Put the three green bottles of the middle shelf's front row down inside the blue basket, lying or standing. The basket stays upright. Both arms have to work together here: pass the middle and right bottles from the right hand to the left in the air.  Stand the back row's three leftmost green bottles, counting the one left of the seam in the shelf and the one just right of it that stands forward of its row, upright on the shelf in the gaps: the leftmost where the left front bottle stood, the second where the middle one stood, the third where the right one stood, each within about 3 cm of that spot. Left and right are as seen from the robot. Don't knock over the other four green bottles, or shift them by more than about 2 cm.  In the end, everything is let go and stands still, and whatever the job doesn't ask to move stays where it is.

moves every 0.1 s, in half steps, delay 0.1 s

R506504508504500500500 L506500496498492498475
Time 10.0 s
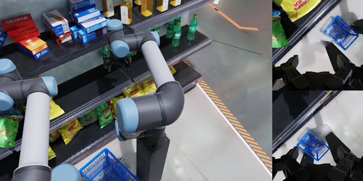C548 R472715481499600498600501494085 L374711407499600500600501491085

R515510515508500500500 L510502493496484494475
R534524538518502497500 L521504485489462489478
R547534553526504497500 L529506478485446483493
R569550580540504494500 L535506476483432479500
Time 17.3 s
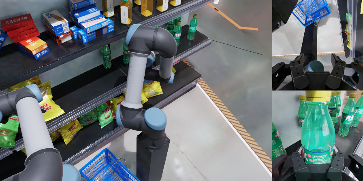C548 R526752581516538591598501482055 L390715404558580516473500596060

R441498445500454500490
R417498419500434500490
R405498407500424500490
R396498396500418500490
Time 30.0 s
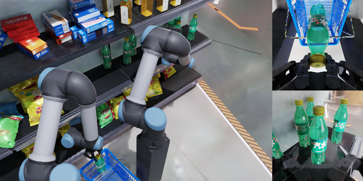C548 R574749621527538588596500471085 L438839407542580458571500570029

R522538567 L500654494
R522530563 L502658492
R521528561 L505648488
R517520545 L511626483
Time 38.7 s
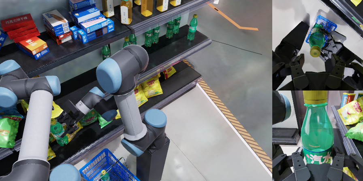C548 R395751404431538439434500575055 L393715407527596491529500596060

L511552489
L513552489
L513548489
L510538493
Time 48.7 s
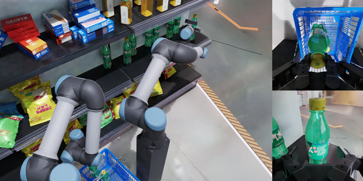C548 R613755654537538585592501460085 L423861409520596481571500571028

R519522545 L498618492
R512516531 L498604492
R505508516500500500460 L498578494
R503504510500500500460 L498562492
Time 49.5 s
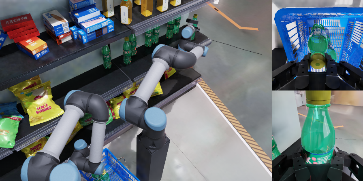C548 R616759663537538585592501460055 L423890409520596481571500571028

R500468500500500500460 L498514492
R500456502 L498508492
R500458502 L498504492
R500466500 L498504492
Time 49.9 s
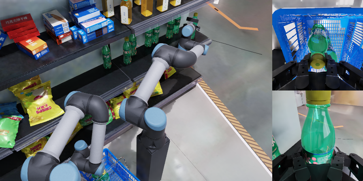C548 R616755663537538585592501460055 L423892409520596481571500571028

R498476500 L498502492
R498482500 L498502492
R500488502 L498502492
R500488500 L500502492
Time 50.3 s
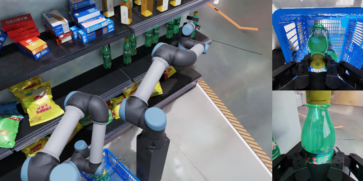C548 R616753663537538585592501460055 L423892409520596481571500571028

R500488500 L500502492
R500492500 L500502494
R500490502 L498502494
R500488502 L498502494
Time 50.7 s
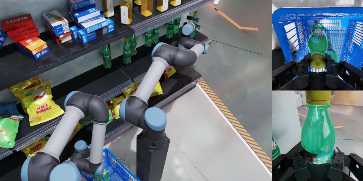C548 R616753663537538585592501460055 L423892408520596481571500571028

R500490500 L500502496
R500492500 L500502496
R500492500 L500502496
R500490502 L498502496
R500490502 L500502496
R500492500
R500494500
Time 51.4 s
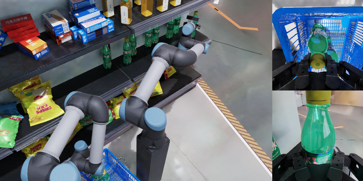C548 R616752663537538585592501460055 L423892408519596480571500571028

R500494500
R500492500
R500494500
R500494500
R500492500
R500492500
R500492500
R500492500
R500492500
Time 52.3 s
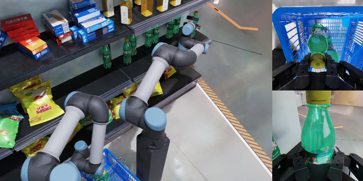C548 R616752663537538585592501460055 L423892408519596480571500571028

R500494500
hold
hold
hold
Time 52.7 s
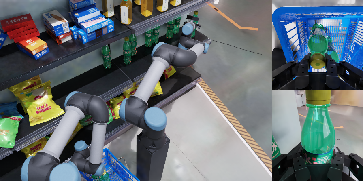C548 R616752663537538585592501460055 L423892408519596480571500571028

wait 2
R492500492500496500490 L498498500500500500532
R481500483500492500490 L498496500500500500532
R456500458500482500490 L498496500500500500532
R437500441500476498490 L500494502500500500522
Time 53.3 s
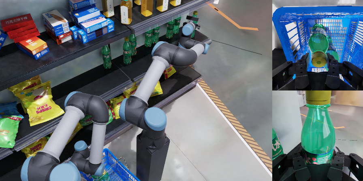C548 R614752661534538586593501463055 L423892408519596480571500571044

R407500415500466498490 L496480506500500500509
R392498402500460500490 L494466508
R382498388500454500490 L493438510
R382496388500454500490 L493420510
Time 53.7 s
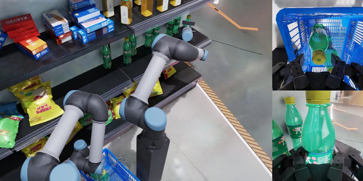C548 R597752645515538591599501484055 L422889408519596480571501571060

R382498388500454498490 L498382504
R382498388500454500490 L504362500
R382500388500454500490 L508342496
R382498388500454500490 L506342498
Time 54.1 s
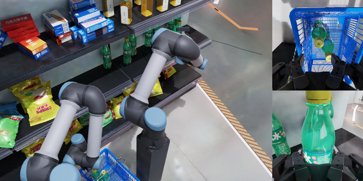C548 R575752625488538592599501513055 L422868408519596480571501571060

R382500388500454500490 L496338504502490498500
R381500386502454500490 L489338511500478496500
R381500386502454500490 L477336519500460492500
R381500386500456500490 L471336522497450490500
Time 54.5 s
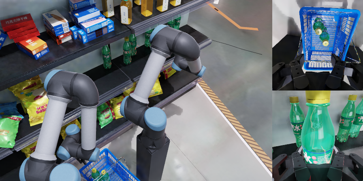C548 R553752604462538584591501541055 L421840409522596481565500576060

R381500386500454500490 L463334522497446488500
R381500386500454500490 L461334518497446490500
R381500386502454500490 L461334512497452490500
R381500386500456500490 L460336506500456492500
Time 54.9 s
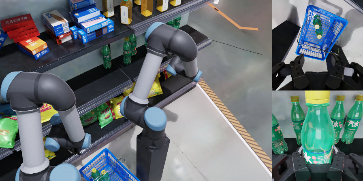C548 R531752584439538570576501565055 L415810412533594488537499593060

R381500386502456500490 L460336498500466492500
R384498388502454500490 L458336494500472494500
R384500388502454500490 L457334488500478496500
R381500386500454500490 L457334488500480496500
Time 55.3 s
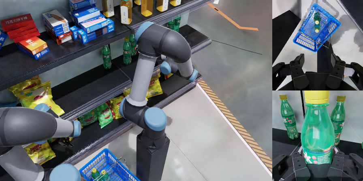C548 R510751563422537550555501584055 L408781411539592494516499599060

R381500382500456498490 L459334486502480496500
R383500382500456500490 L459336486500480496500
R387502380502458500490 L459336484500480498500
R389502378502458500490 L459338484500480498500
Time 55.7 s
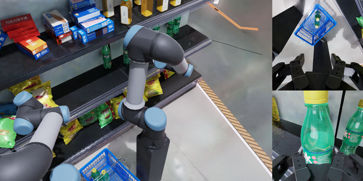C548 R489751542411538527530501596055 L401752409542591498504500600060

R391502376500460500490 L463352486502482496500
R393502374500462500490 L467366488502484496500
R395502372500464500490 L473394489500488498500
R397502370500464500490 L477410491500490498500
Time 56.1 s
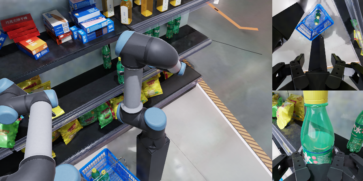C548 R469751519407537505505501600055 L394726406544590503493500600060

R400502369500466500490 L484442493500494500500
R402502367500466500490 L490458495502494500500
R404502365500470500490 L496482496
R406502365500470500490 L498490498
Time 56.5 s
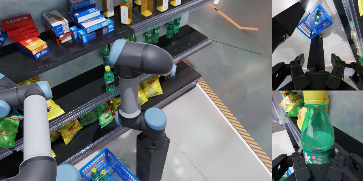C548 R451751496409538485484500599055 L392716405544590504489501599060

R410502363500472500490
R410500363500472500490
R412500361498474500490
R414502361498476500490
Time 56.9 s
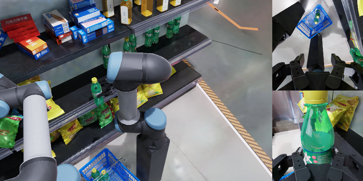C548 R434751471413538469467500594055 L391715405544590505488500599060

R416502359498478500490
R416502359500478500490
R418500360498478500490
R420500362498476500490
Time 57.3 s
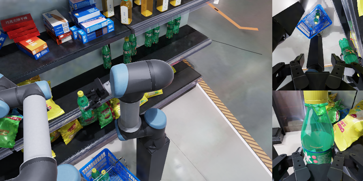C548 R419751446418538457453500589055 L391715405544590505488500599060

R424500368498478500490
R427502374498480500490
R433502386498482500490
R438504393498482498490
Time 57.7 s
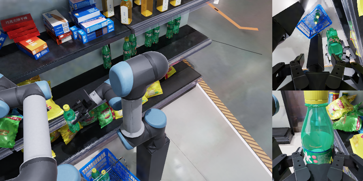C548 R405751422425538446442500581055 L391715405544590505488500599060

R449502413498486498490
R456504428498488498490
R471502456498494500490
R478504469500494500490
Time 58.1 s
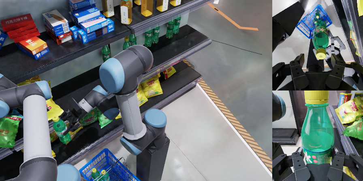C548 R397751407430537440435501576055 L391715405544590505488500599060

R491502488
R494504494
R498502502
R498504502
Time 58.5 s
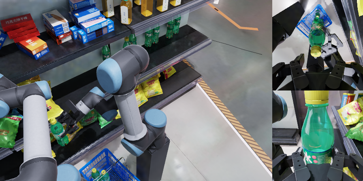C548 R395751404431537438434501575055 L391715405544590505488500599060

hold
hold
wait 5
L504514498
L510526497
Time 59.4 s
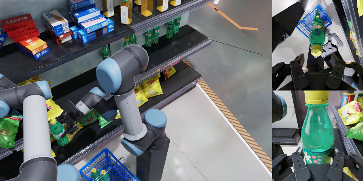C548 R395752404431537438434501575055 L391715405544590505488500599060

L518544497
L522550499
L522552499
L520546499
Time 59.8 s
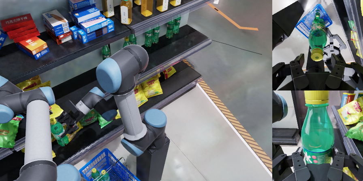C548 R395752404431538438434501575055 L394722405543590505488500599060

L516538499
L514530499
L510518499500502498460
L508512500498502498460
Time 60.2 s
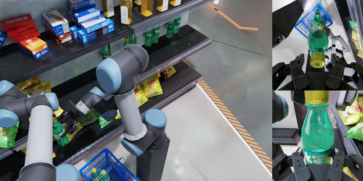C548 R395752404431538438434501575055 L397728405544590505488500599058

L504506500498500500460
L502506498498500500460
L502504498500500500470
L502506498500500500469
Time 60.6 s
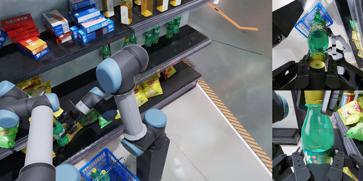C548 R395752404431538438434501575055 L397729405544590505489500599031

L502506498498500500469
L502506498
L502504498
L502504498
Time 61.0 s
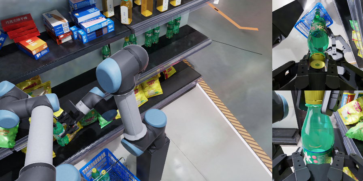C548 R395752404431538438434501575055 L397729405544590505489500599031

L502504498
R500498500500500500530 L502506498
R502498500500500500530 L502506498
R502498502500500500530 L502504498
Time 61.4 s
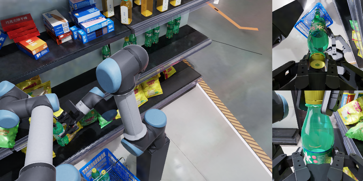C548 R395752404431538438434501575059 L397729405544590505489500599031

R504498504500500500523 L502504498
R513500511500500500511 L502504498
R523498519 L502504498
R542498536 L502504498
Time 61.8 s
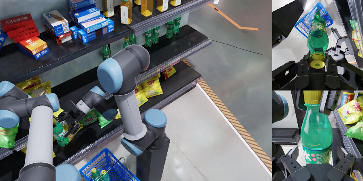C548 R396752406431538438434501575085 L397729405544590505489500599031

R557498549500502500500
R568498566500506502500
R568498576500510502500
R570498602500520502500 L502514502
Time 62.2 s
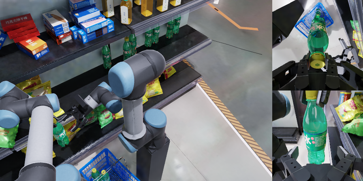C548 R406751416430538440435501576085 L397729405544590505489500599031

R571498624502530500500 L506526502500504500490
R570498644502540500500 L516560505500508500490
R568498648500542500500 L522584507500514500490
R566498648500544500500 L533622512500518500490
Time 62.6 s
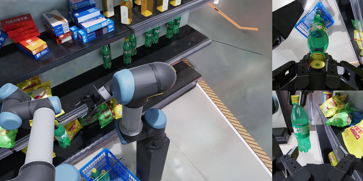C548 R418751439419537455451501587085 L399736405544590503492500600030

R566498648500542500500 L537638514500520500490
R565498651500544498500 L541652514500522500490
R565500651500544500500 L541652514500522500490
R567498650500546500500 L541652514502524502490
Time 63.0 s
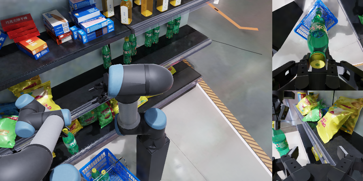C548 R430750466410538479477501597085 L406761408544590498504501600030

R567498650500546500500 L541652514502524502490
R566496645498548500500 L545650515500528500490
R564496639498548500500 L549650517500530500490
R559496619498546500500 L555648523500538500490
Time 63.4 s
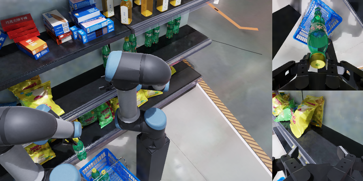C548 R442749494408538506507500600085 L414788411543590491520500598030

R554498603498542500500 L559646525502542502490
R549500587498540500500 L564636528500548500490
R547500582498538502500 L566628528500550500490
R547500580498540500500 L562610531500548500490
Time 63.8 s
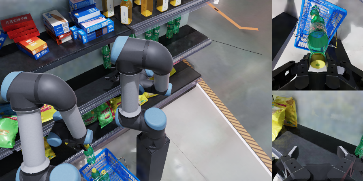C548 R452749513413538530533500594085 L425814415539590480545500589030

R549498583498544500500 L556598527502544502490
R562498597500554500500 L543574524502534502490
R570496608500562502500 L535562520502530500490
R581496616500572502500 L523540515500520500490
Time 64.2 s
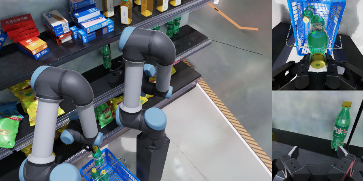C548 R462748530425538555559500581085 L434831419531590471567501575031

R583494616498576500500 L517528509500514500490
R578494600498572500500 L506512506
R569494586500564500500 L504506504
R554496563500552502500
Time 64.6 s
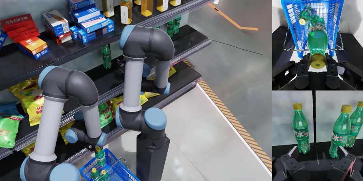C548 R477747549457538582589500546085 L437835421529590469572501569031

R543496550500544500500
R528498530498530500500
R517498521500520500500
R506502508500508502500
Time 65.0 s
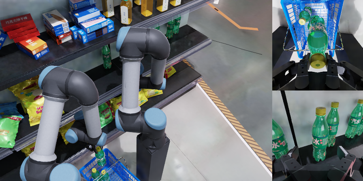C548 R484746558479538590598500522085 L437835421529590469572501569031

hold
hold
hold
hold
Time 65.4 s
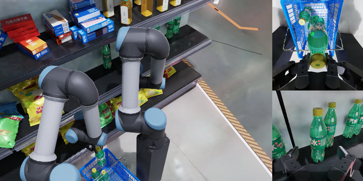C548 R485746559481537591598501520085 L437835421529590469572501569031

R497508512 L498514500
R495516524 L498526500
R491532555 L498562500
R488542573 L498588502
R485544583 L498628500
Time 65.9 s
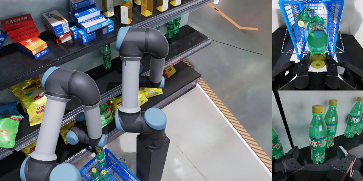C548 R484749565481537591598501520085 L437842421529590469572501569031

R484538575 L498646500
R486532569 L500650498
R486530567 L500638500
R491522551 L500616498
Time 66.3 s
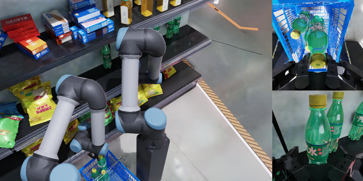C548 R481756578481537591598501520085 L437867421529590469572500569031

R492516535 L500602498
R497506516500500500460 L500576498
R497504510500500500460 L500560500
R500500504500500500460 L500540500
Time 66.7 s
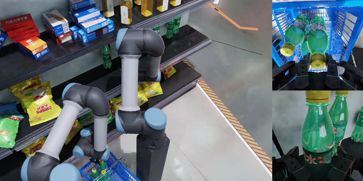C548 R480759584481537591598501520076 L437885421529590469572501569031

R500498502500500500460 L500536500
R500486502500500500460 L500526500
R500472502500500500460 L500522500
R500466500500500500460 L500510498
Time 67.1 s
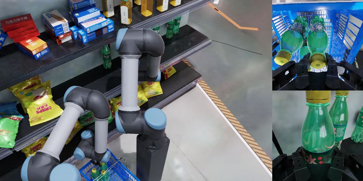C548 R480758585481537591598501520055 L437891421529590469572501569031

R500468500 L500506498
R500480498
R500488500
R500494500
